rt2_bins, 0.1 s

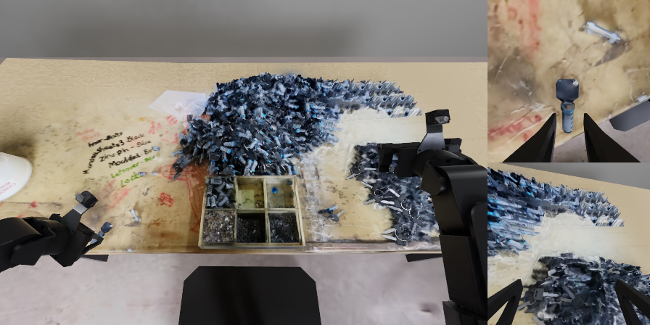R 511 -352 140, 82 -12 -56, -2 -98 18, 99. L 319 388 24, 21 -13 -97, -49 -87 1, 29. Base. Camera 217 23 567, 50 1 -87, 1 -100 0

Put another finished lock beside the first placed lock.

0 128 128 128 128 128 128 2 137 122 138 130 127 131 178 128 128 128
